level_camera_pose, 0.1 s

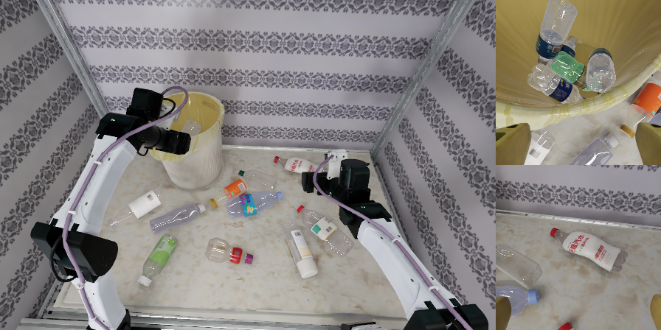R 238 603 479, -9 48 87, 99 -1 11, 92. L -223 536 546, 11 77 63, 98 4 -22, 73. Camera 848, 1 76 65, 100 -1 0
R560651370491548587599499511092 L444634386511577563598504478073

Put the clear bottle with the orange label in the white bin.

R560651370491548587599499511093 L450642375514584553592510461074
